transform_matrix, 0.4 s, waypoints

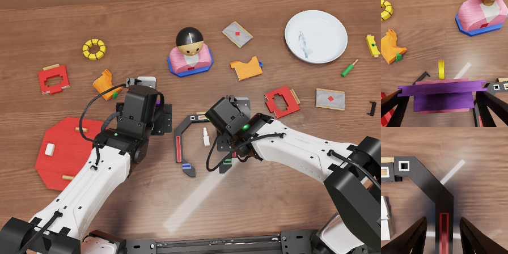R 285 -63 22, 34 -2 -94, -5 -100 0, 40. L 342 153 104, 64 -6 -76, -10 -99 -1, 80. Camera 30 52 850, 33 0 -94, -6 -100 -2
right matrix: 0.939 -0.046 0.340 0.285 -0.043 -0.999 -0.017 -0.063 0.341 0.001 -0.940 0.022; gripper: 0.040
left matrix: 0.758 -0.101 0.644 0.342 -0.082 -0.995 -0.059 0.153 0.647 -0.008 -0.762 0.104; gripper: 0.080

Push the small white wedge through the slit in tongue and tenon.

right matrix: 0.936 -0.046 0.350 0.284 -0.046 -0.999 -0.009 -0.061 0.350 -0.007 -0.937 0.039; gripper: 0.041
left matrix: 0.756 -0.109 0.645 0.342 -0.085 -0.994 -0.068 0.154 0.649 -0.003 -0.761 0.104; gripper: 0.040
